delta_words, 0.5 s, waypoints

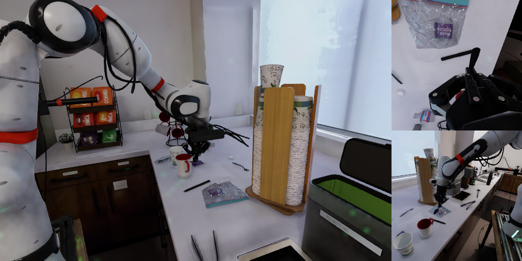R -19 356 806, -10 98 17, -93 -4 -35, 8. Camera 511, -1 27 96, 100 5 0

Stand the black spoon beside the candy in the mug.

R left 44 up 67 away 116 tipnear 32 ccw 4 tipright 15 close 8
